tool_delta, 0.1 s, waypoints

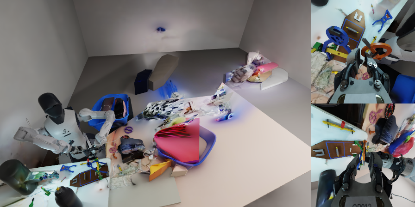R -726 1331 912, 43 82 37, 67 -57 48, 29. L -657 1390 894, -55 78 -31, -70 -23 67, 10. Camera 1658, 0 62 78, 100 0 0

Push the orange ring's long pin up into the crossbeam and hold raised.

R500499521500501500501 L500500500500501500490
